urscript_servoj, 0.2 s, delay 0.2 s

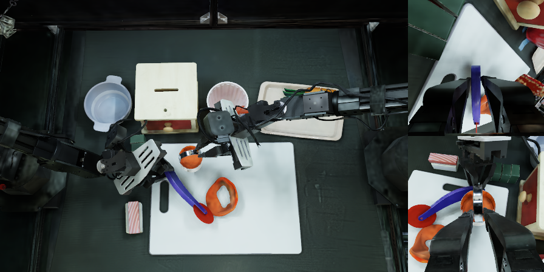R joints -10 6 27 71 19 -85, 12 36 140, -21 76 -61, 96 26 0, 12. L joints -11 -3 55 -97 -18 -32, -10 117 45, 19 -58 -79, 50 -64 58, 12. Camera -238 29 991, 32 0 -95, -1 -100 0
servoj([-0.1732, 0.1128, 0.4651, 1.2354, 0.3376, -1.4848]) # right
rq_move(205) # right
servoj([-0.1912, -0.0483, 0.9661, -1.6940, -0.3225, -0.5652]) # left
rq_move(203) # left

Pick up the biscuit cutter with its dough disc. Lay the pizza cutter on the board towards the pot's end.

servoj([-0.1747, 0.1059, 0.4585, 1.2463, 0.3408, -1.4874]) # right
rq_move(255) # right
servoj([-0.1996, -0.0269, 0.9847, -1.6606, -0.3143, -0.5785]) # left
rq_move(255) # left
